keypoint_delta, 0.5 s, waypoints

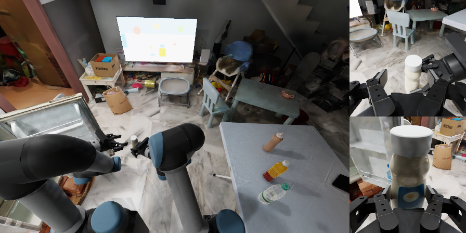R -243 908 572, -70 47 54, 61 0 79, 57. L -302 789 541, 62 49 61, 71 -2 -70, 68. Camera 1678, 2 72 69, 100 -3 0

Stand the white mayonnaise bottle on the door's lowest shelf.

R500499500524501531476501469 L507503500509496488510494501
